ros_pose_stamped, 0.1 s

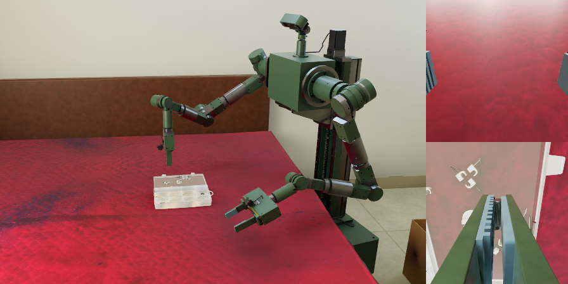R 545 -195 94, 3 10 -99, -19 -98 -10, 5. L 464 391 91, 93 -1 -38, -1 -100 1, 86. Camera 983 1618 874, -32 -88 -34, -94 34 0
right_pose: {position: {x: 0.5449, y: -0.1949, z: 0.0936}, orientation: {x: -0.994, y: 0.097, z: -0.011, w: 0.051}}
right_gripper: {position: 0.0052}
left_pose: {position: {x: 0.4635, y: 0.3912, z: 0.0915}, orientation: {x: 0.829, y: -0.001, z: 0.559, w: 0.005}}
left_gripper: {position: 0.0860}

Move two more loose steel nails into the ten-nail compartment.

right_pose: {position: {x: 0.5778, y: -0.1225, z: 0.0805}, orientation: {x: -0.992, y: 0.100, z: -0.040, w: 0.071}}
right_gripper: {position: 0.0000}
left_pose: {position: {x: 0.4646, y: 0.3931, z: 0.0941}, orientation: {x: 0.829, y: -0.001, z: 0.559, w: 0.005}}
